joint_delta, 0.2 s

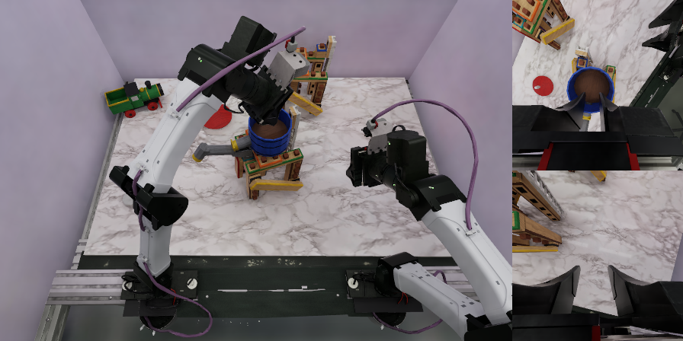R joints 15 52 47 -34 0 0, 267 -234 176, 73 19 -65, 26 -97 1, 58. L joints -39 116 144 -79 14 17, 336 7 315, 34 -58 -75, -86 -50 0, 27. Camera -107 49 848, 48 -1 -88, -1 -100 0

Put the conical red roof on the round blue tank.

R500500500500500500501 L511528574442505506501
